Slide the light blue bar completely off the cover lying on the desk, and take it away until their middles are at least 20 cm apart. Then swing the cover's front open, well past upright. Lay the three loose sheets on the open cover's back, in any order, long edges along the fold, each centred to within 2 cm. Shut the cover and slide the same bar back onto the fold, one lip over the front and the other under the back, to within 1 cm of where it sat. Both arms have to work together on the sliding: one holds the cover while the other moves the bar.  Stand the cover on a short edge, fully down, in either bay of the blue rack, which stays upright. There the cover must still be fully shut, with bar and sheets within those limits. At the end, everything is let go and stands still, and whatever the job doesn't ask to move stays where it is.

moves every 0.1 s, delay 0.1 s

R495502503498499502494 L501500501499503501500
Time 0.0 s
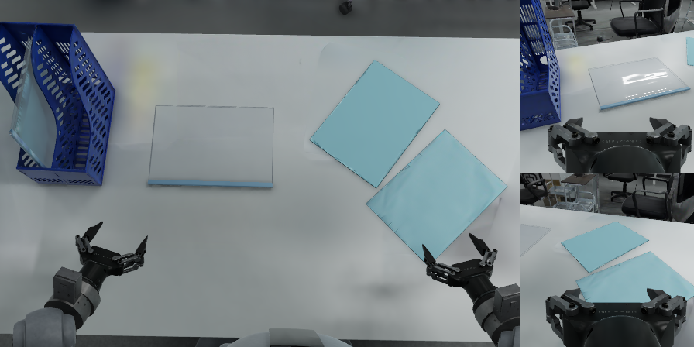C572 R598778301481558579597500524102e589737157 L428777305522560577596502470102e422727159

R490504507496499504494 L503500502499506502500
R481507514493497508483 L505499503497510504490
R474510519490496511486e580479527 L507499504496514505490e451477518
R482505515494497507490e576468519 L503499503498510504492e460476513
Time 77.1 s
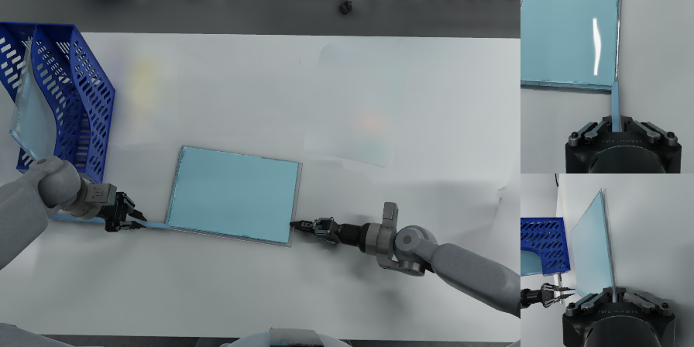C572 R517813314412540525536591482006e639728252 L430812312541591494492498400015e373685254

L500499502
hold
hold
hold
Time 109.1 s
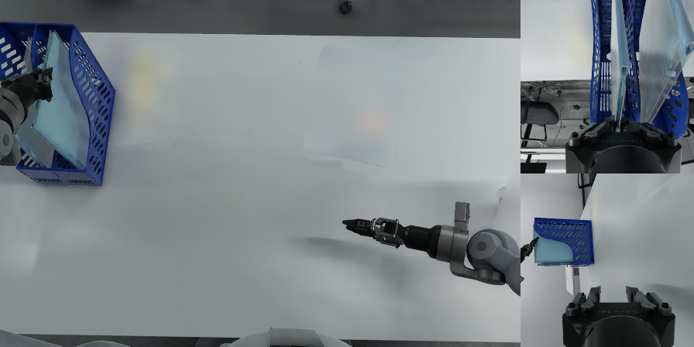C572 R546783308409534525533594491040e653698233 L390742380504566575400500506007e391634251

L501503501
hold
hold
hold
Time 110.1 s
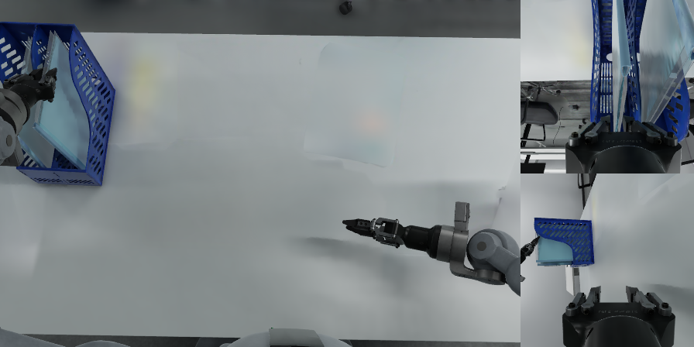C572 R546783308409534525533594491040e653698233 L391742380504565576400500505013e390635252

L500500500500500500492
hold
hold
hold
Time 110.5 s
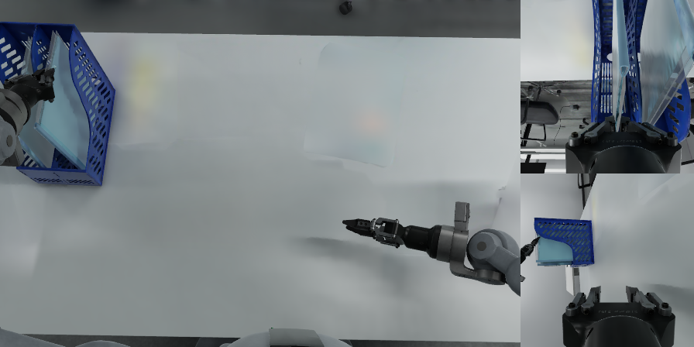C572 R546783308409534525533594491040e653698233 L391742380504565576400500506008e390635252

hold
L500500500500500500511
L500500500500500500511
L500500500500500500508
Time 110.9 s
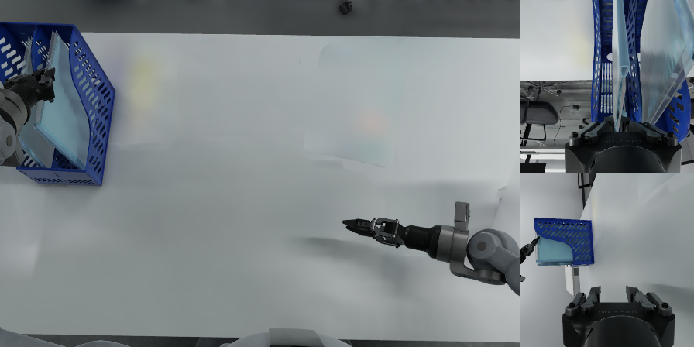C572 R546783308409534525533594491040e653698233 L391742380504565576400500506017e390635252

L500500500
hold
L500500500
hold
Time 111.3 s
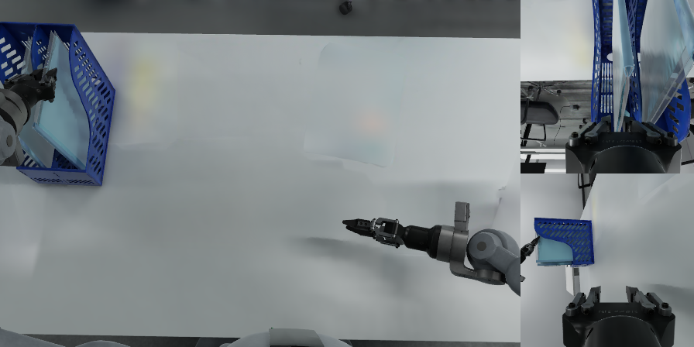C572 R546783308409534525533594491040e653698233 L391742380504565576400500505019e391634250

L499497497500500500509
L499494493500500500509
L501486486500500500506
L502479481
L502476478
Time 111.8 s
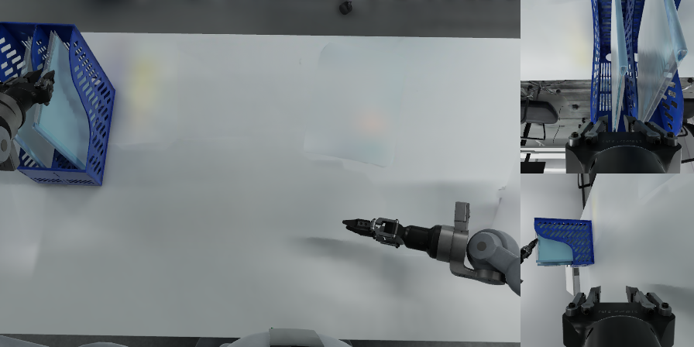C572 R546783308409534525533594491040e653698233 L390735374504565576400500505025e392630244

L501477476
L501478469500500500510
L500477462500500500510
L502486472499501500512
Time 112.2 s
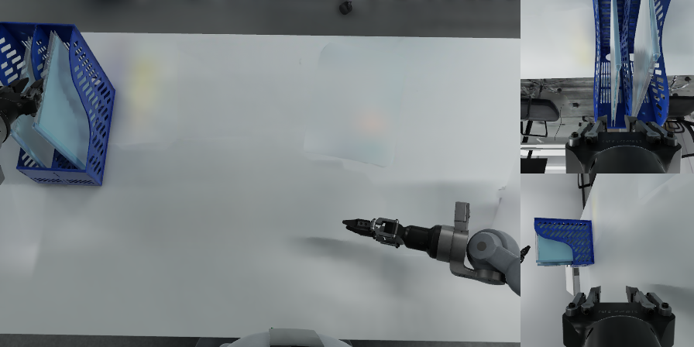C572 R546783308409534525533594491040e653698233 L389727363504565576400500505033e396624234

L502494485499501500507
L501498491
L500497493
L501497494
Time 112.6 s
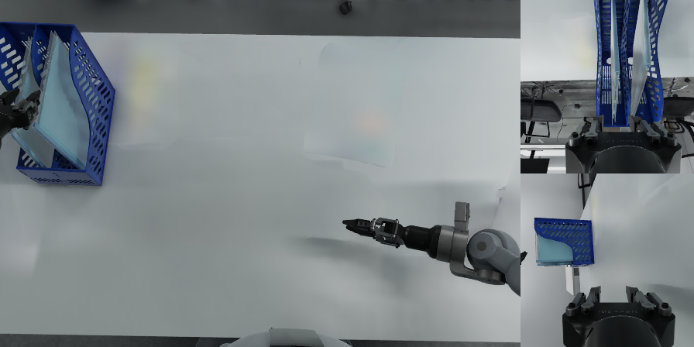C572 R546783308409534525533594491040e653698233 L390724358504565576400500506039e399621228

L501498495
L501498495
L501498495
L501498497
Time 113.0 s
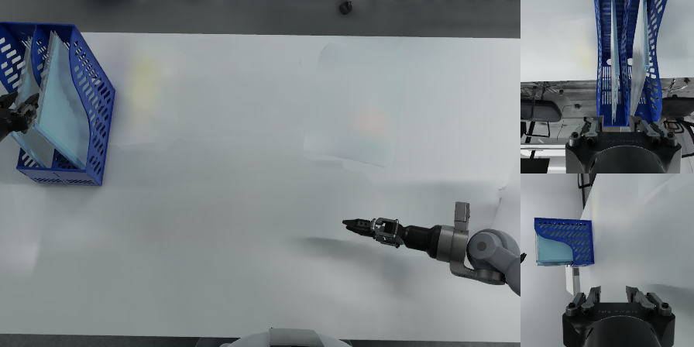C572 R546783308409534525533594491040e653698233 L390724357504565576400500506039e400620226

hold
hold
hold
hold
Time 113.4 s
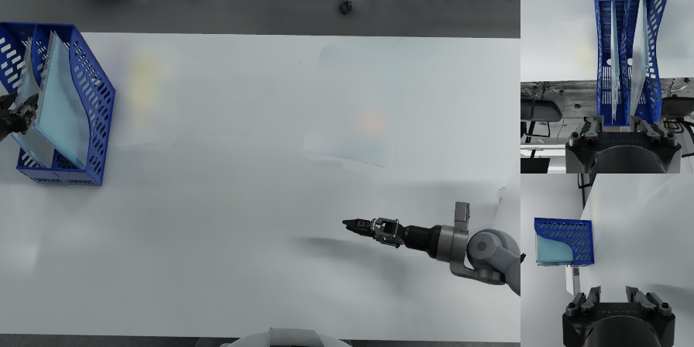C572 R546783308409534525533594491040e653698233 L390723356504565576400500506039e400620226

hold
hold
hold
hold
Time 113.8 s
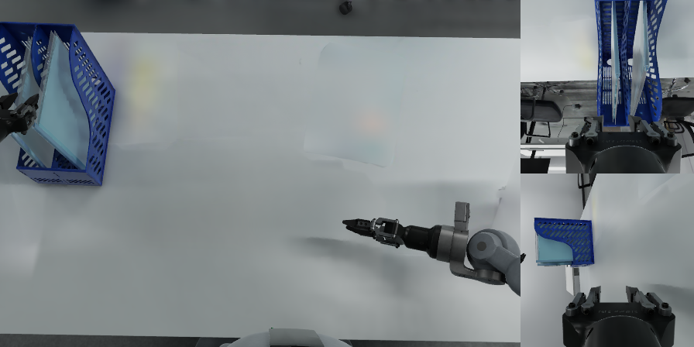C572 R546783308409534525533594491040e653698233 L390723356504565575400500506039e400620226

hold
hold
hold
hold
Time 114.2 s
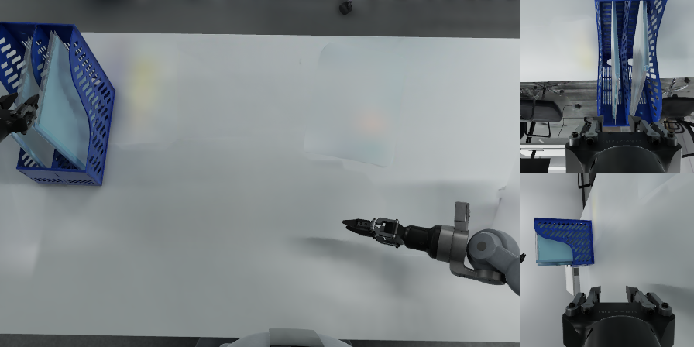C572 R546783308409534525533594491040e653698233 L390723356504565575400500506039e400620226

done
